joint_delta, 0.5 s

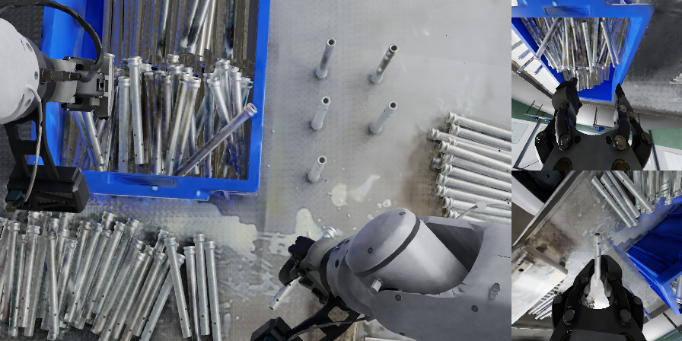R joints 36 -52 -39 -128 -46 -38 24, 271 -57 85, -2 34 -94, 62 75 26, 10. L joints -70 -61 65 -106 106 -24 40, 435 200 225, 22 -13 -97, -3 99 -14, 60. Camera 248 -5 968, 16 1 -99, 9 -100 0

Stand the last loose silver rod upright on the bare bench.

R481703478571413471300490
